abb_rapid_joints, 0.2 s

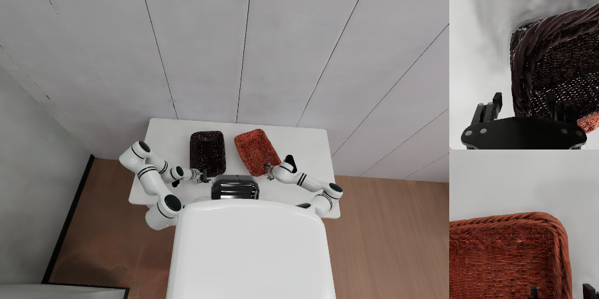R joints 33 85 46 103 37 -70 -49, 368 -195 71, 38 7 -92, -84 -38 -37, 59. L joints -63 -67 13 -108 17 24 -72, 330 142 80, 38 -40 -83, 92 10 37, 59. Camera -198 37 1333, 48 2 -87, 6 -100 2
T_ROB_R: MoveAbsJ [32.6,85.4,46.3,102.7,36.6,-70.1,-48.9], vmax, fine, tool0;
T_ROB_R: g_MoveTo 59.0;
T_ROB_L: MoveAbsJ [-62.6,-67.0,12.7,-107.7,16.6,24.3,-71.7], vmax, fine, tool0;
T_ROB_L: g_MoveTo 59.0;

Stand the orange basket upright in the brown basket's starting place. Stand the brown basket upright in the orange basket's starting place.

T_ROB_R: MoveAbsJ [32.5,85.5,46.3,102.8,36.5,-70.1,-48.9], vmax, fine, tool0;
T_ROB_R: g_MoveTo 55.6;
T_ROB_L: MoveAbsJ [-62.6,-67.0,12.6,-107.7,16.5,24.3,-71.7], vmax, fine, tool0;
T_ROB_L: g_MoveTo 55.3;
